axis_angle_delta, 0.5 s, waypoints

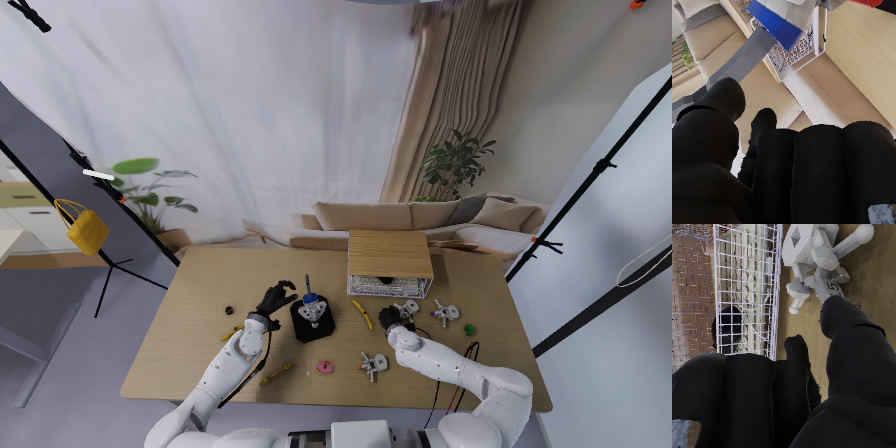R 510 -235 66, 36 -52 -78, -83 -56 0, 27, tips 0 -125 208, 10 -158 199, -20 -127 106, -7 -125 94, 13 -116 90. L 543 178 231, 25 -97 2, 96 25 -14, 21, tips -14 138 205, 3 162 199, -19 130 105, -5 128 94, 12 123 87. Camera -52 61 1270, 67 -4 -74, -5 -100 1

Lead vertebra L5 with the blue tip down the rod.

right position: 1.7 -2.6 -4.2; rotation: 0.51 0.70 0.51 0.4; gripper: 2.7; thumb: 0.0 0.0 0.0
left position: 0.0 0.0 0.0; rotation: 0.51 -0.86 0.04 0.1; gripper: 2.4; thumb: 0.0 0.0 0.0; index: 0.0 0.0 0.0
